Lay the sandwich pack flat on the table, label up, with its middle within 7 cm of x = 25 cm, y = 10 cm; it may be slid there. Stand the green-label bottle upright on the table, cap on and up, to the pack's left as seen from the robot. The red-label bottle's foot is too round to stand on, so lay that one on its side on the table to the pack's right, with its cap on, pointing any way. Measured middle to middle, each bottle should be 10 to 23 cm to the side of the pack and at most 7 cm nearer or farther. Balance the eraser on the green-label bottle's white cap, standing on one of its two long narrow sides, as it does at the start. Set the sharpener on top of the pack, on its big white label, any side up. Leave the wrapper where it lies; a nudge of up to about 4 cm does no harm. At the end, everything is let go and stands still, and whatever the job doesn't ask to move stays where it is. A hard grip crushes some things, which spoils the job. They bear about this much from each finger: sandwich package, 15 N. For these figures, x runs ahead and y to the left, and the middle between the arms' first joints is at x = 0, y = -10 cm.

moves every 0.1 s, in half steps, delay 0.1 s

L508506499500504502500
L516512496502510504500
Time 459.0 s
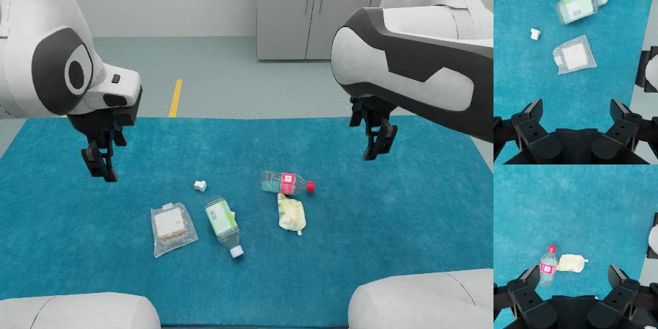C551 R556618359500600503510503400085e565535240 L433621349499600500507500400085e441536231

L537530493505524509500
L557548489508536515500
L578570480511550521500
L591584473513560525500
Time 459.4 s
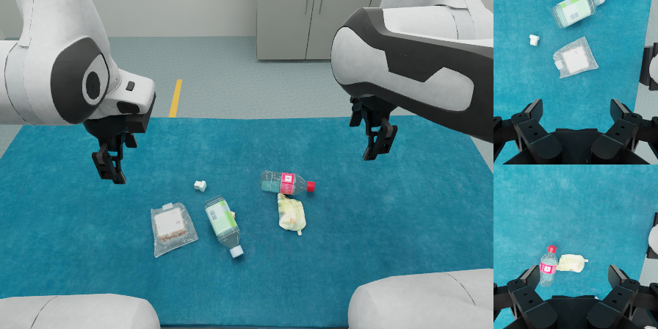C551 R556618359500600503510503400085e565535240 L438624349495600502496502400085e440536230

L597590470515566526500
L595590468515568526500
L593590470515568526500
L591588473515568526500
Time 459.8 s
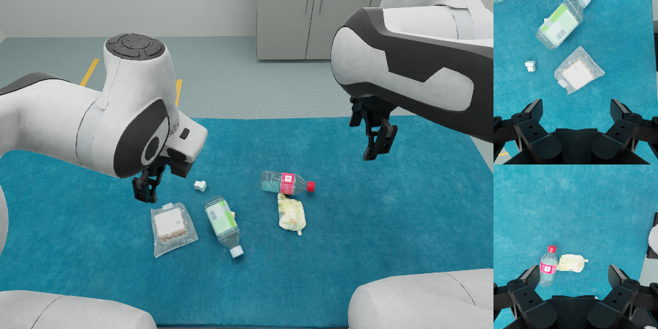C551 R556618359500600503510503400085e565535240 L456637346484598513461506408085e437537228

L592590475515568526500
L594592476513568527500
L594602480511566527500
L595612484511564527500
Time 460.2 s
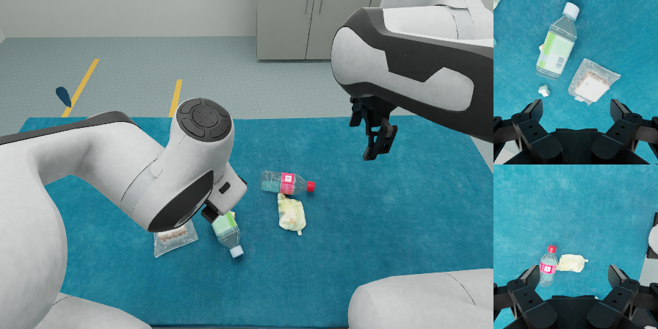C551 R556618359500600503510503400085e565535240 L468647343478593528434507425085e438536230

L587616489507554521500
L576620495504546518500
L556602497499532510500
L542582501495520507500
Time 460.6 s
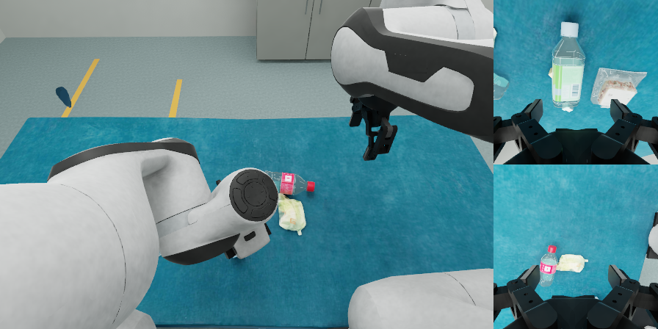C551 R556618359500600503510503400085e565535240 L481663342476587544413500451085e450532242

L532550502494510501500
L523528503496504498500
L514514502e503492538
L508508499e497494527
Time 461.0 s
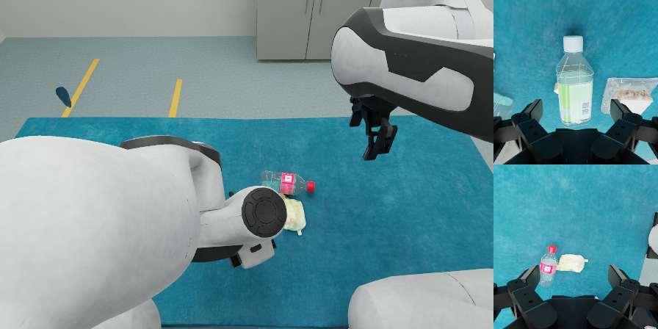C551 R556618359500600503510503400085e565535240 L484669343477587543411498455085e458531250

L506508497
L504508498
L502506498
L500504500
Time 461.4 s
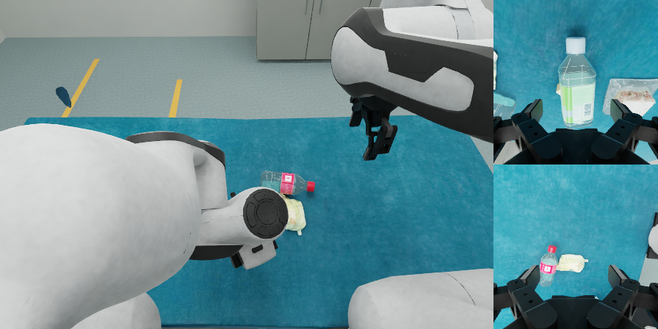C551 R556618359500600503510503400085e565535240 L485669343477587543411499455085e457531252

hold
hold
hold
hold
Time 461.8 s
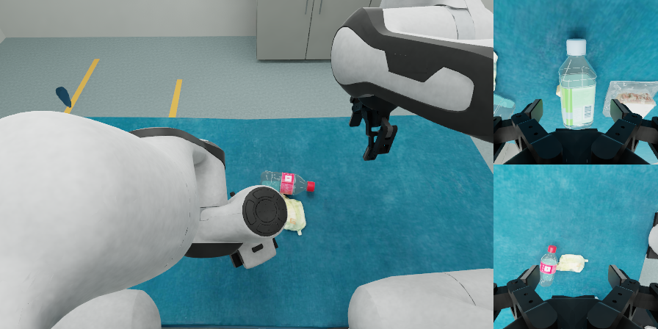C551 R556618359500600503510503400085e565535240 L485670343478588542411499455085e457530253

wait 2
L496504502502500500500
L495510505502500498500
L493522511503502494500
L494532513505504489500
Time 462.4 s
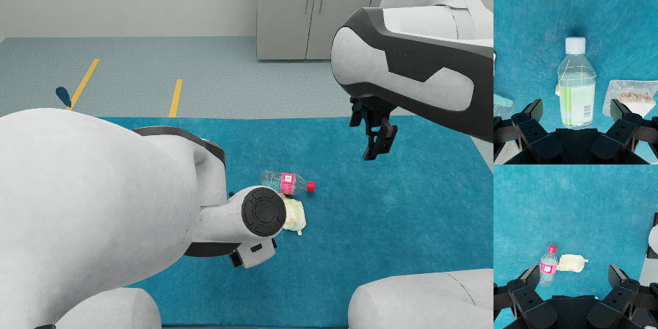C551 R556618359500600503510503400085e565535240 L484670344478587544411500455085e460531255

L490544515505504487500
L488548518506504485500
L485546524508504487500
L479544527511504491500e696624474
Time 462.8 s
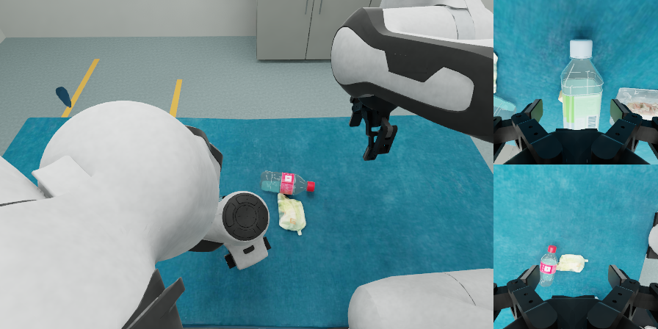C551 R556618359500600503510503400085e565535240 L485676345487589544410509456085e470534259

L473542527512504497500
L469542526514504502500
L470536522513504506500
L474528519513504506500
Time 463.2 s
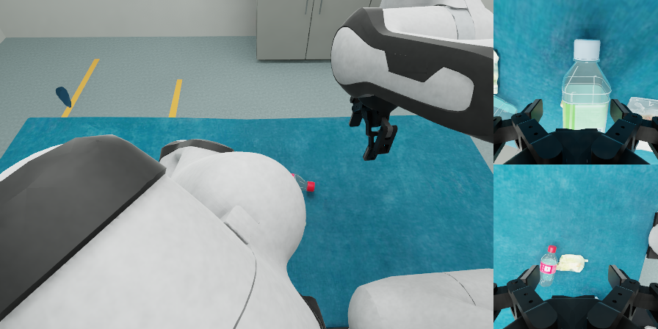C551 R556618359500600503510503400085e565535240 L484681348495589546411517458085e490547259

L478518517511502507500
L484510514507502505500e535542492
L485508512504500503500e518522500
L489506509
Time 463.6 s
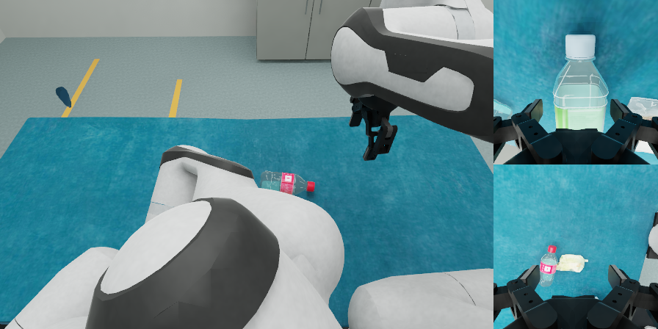C551 R556618359500600503510503400085e565535240 L482684350494587549410517459085e500556256

L489506507502502502460
L489506505502504504460
L490506503502504504460e504504503
L490506503502504504460e502502504
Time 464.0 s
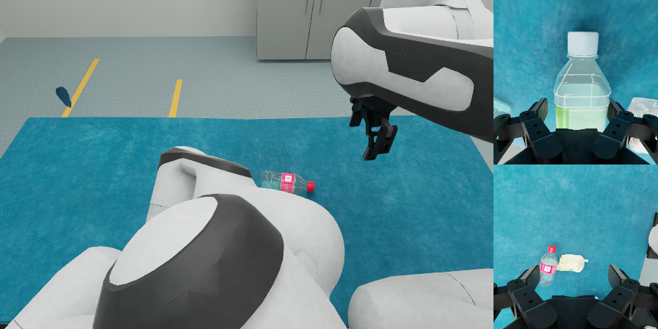C551 R556618359500600503510503400085e565535240 L482684351494587550411517459063e500557257

L488506499500502504460
L485508496498502504460
L485502494498500504460
L485498492497498504460
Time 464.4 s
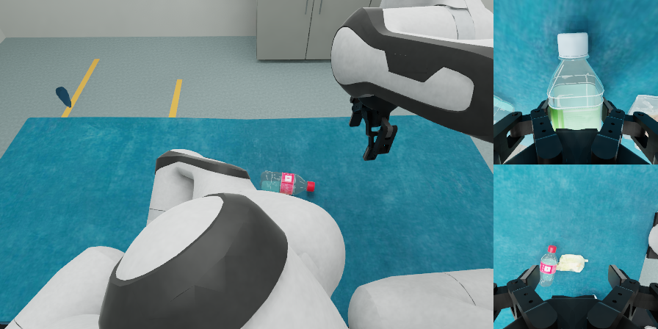C551 R556618359500600503510503400085e565535240 L483684352494586551410517461055e500556257

L485482492497496506490
L487468492495496509490
L493448491493496511490
L506434487491496509490
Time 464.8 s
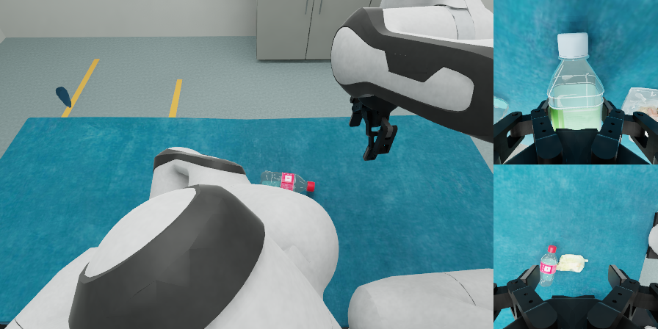C551 R556618359500600503510503400085e565535240 L479681353488585551409512459055e493550256

L512436482487494508490
L515448476484494504490e283376535
L512472470482496502490
L509490471482498502490
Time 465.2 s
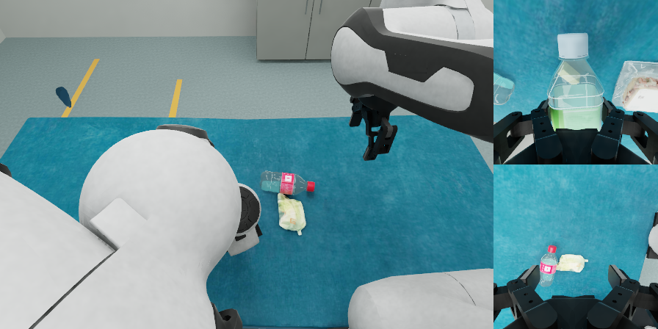C551 R556618359500600503510503400085e565535240 L480670353483584551410508457055e473536255

L506502479486500502490
L505502489492498501490
L503500496
L504498500
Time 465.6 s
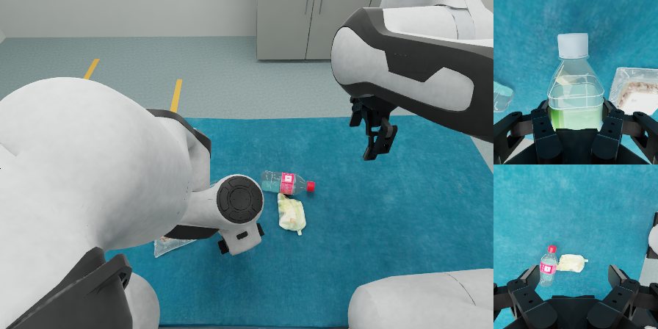C551 R556618359500600503510503400085e565535240 L480670350483588545410505456055e461531258

L504496502
L504496502
L504496502
L504496503
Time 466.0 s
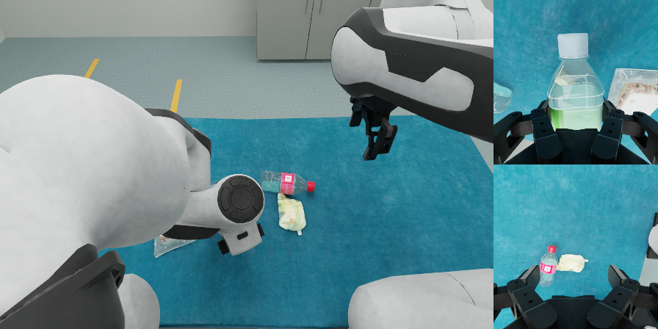C551 R556618359500600503510503400085e565535240 L480670350482588545410504456055e460530259

L504498503
L504498503
L504498503
L502498504
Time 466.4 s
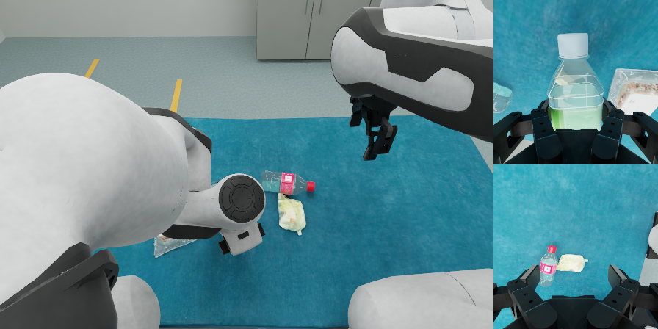C551 R556618359500600503510503400085e565535240 L480670350482588545411504456055e460530259

hold
hold
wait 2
L492498501496502498490
L486496502492502497490
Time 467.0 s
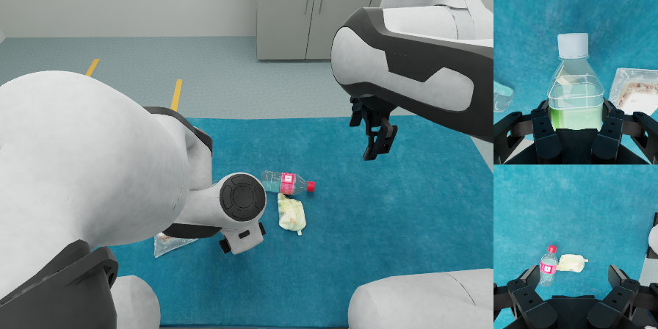C551 R556618359500600503510503400085e565535240 L481669350482588545411505456055e459530259

L468492500477504495490
L451492496465506492490
L432490490450510490490e388482520
L420486488440514485490e385488516
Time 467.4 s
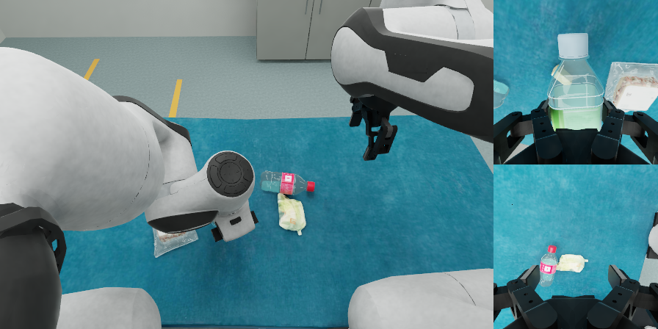C551 R556618359500600503510503400085e565535240 L475667352484593534411501455055e450528262

L414480488433516482490e397492515
L412472493431518478490e416496520
L416462502431518476490e439498532
L419454514434518474490
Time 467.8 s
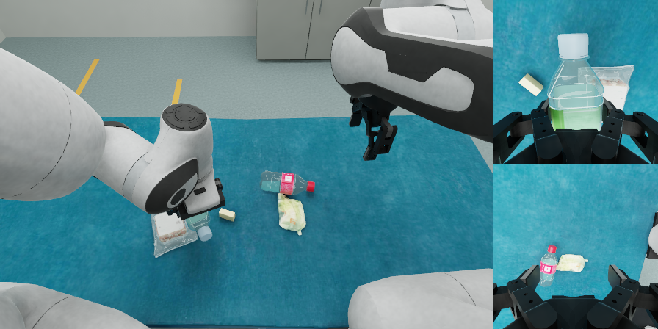C551 R556618359500600503510503400085e565535240 L460666349492600499408492461055e438527265

L424456519439516477490
L426464523441516479490
L428478519440516483490
L424488517440514485490
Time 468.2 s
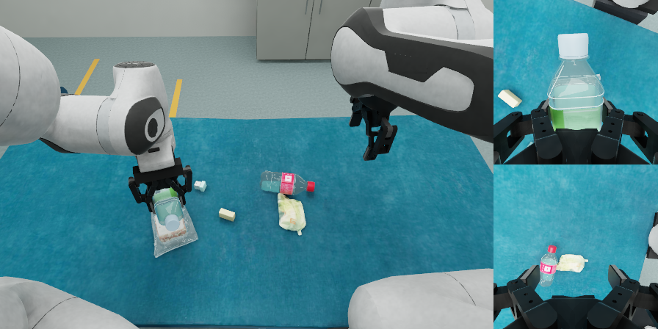C551 R556618359500600503510503400085e565535240 L448659347502595470405492469055e434527272

L419502510438514485490
L414510502438512485490
L411518497438512485490
L409520495438512485490
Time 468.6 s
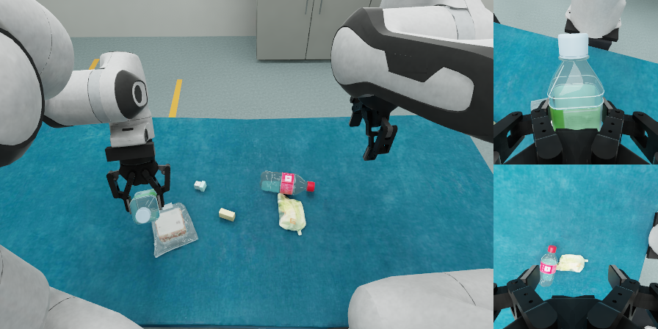C551 R556618359500600503510503400085e565535240 L434658343506577437402492480055e438531293

L408520493436512486490
L408520493436512486490
L405520494436512486490
L398522492436514488490
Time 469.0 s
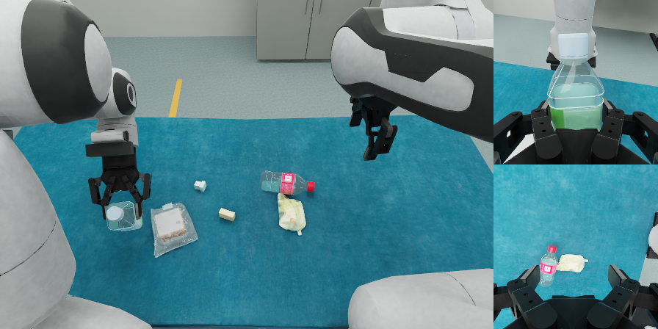C551 R556618359500600503510503400085e565535240 L422660338509551415401495487055e440541313

L405530496442514489490
L413540499448514490490
L434552504463512492490e469604590
L451560510473510495490e464592571
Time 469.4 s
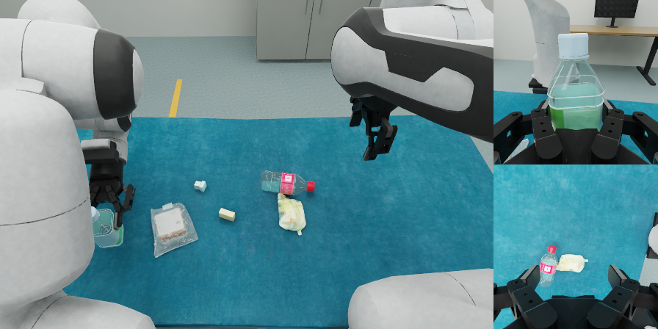C551 R556618359500600503510503400085e565535240 L411665334507525403400498493055e438555330

L467558514486508498490
L476550519494506499490
L482534520
L484520520
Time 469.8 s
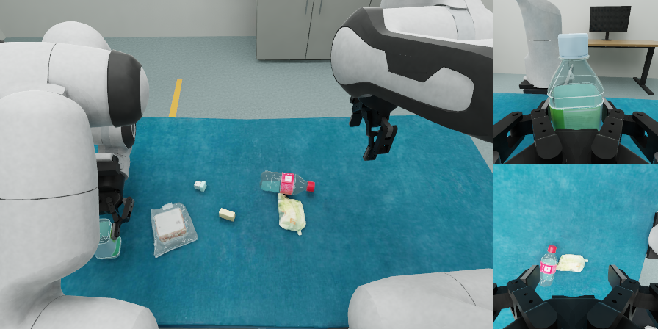C551 R556618359500600503510503400085e565535240 L408673333506517402400499494055e436565337

L486510520e476506501
L486504518e475498497
L486500516
L486498514
